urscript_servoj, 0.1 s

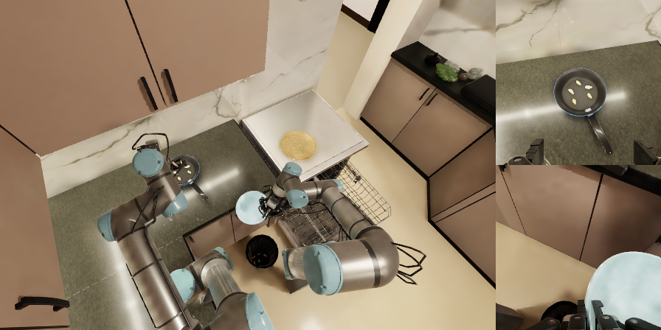R joints 77 -102 138 -108 -68 37, 254 -88 796, -28 39 -88, 70 71 9, 9. L joints -77 -55 -111 -77 82 -167, 388 287 1133, 47 5 -88, 14 -99 2, 88. Camera -149 75 1960, 52 -10 -85, -18 -98 0
servoj([1.3401, -1.7736, 2.4131, -1.8765, -1.1941, 0.6378]) # right
rq_move(229) # right
servoj([-1.3439, -0.9629, -1.9360, -1.3373, 1.4376, -2.9140]) # left
rq_move(0) # left

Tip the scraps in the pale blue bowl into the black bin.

servoj([1.2193, -1.6528, 2.3495, -2.0086, -0.9137, 0.7708]) # right
rq_move(255) # right
